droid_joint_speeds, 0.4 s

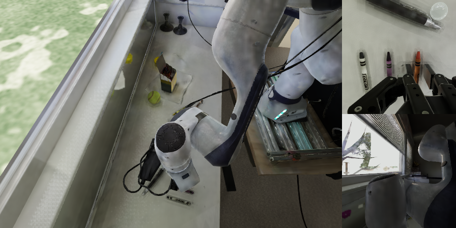R joints 1 32 30 -120 -19 143 -117, 476 302 17, -10 4 -99, -33 -94 0, 24. Camera 517 452 721, -3 -52 -85, -100 6 0

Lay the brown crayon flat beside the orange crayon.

[-0.09, -0.44, -0.01, -0.32, 0.34, 0.04, 0.37, 0.57]
